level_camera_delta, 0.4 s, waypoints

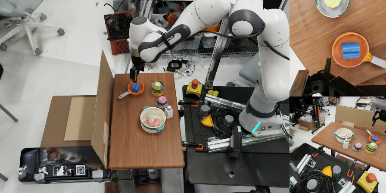R -35 1065 1025, -3 100 -1, -41 -2 -91, 88. Camera 1188, 0 77 64, 100 0 0

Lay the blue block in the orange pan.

R513495498502500497501
